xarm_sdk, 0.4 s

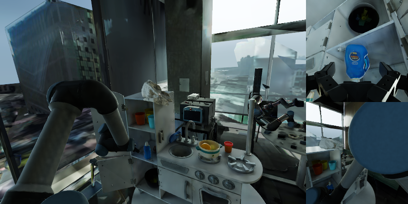R 591 342 12, 62 -33 -71, 48 88 1, 85. Camera -84 -367 585, 77 60 -24, 60 -80 -7
arm.set_servo_cartesian([591.2, 341.7, 12.5, 179.4, 44.5, 151.1])
arm.set_gripper_position(849)

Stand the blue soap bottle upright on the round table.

arm.set_servo_cartesian([596.0, 342.0, 9.2, 179.9, 45.1, 152.2])
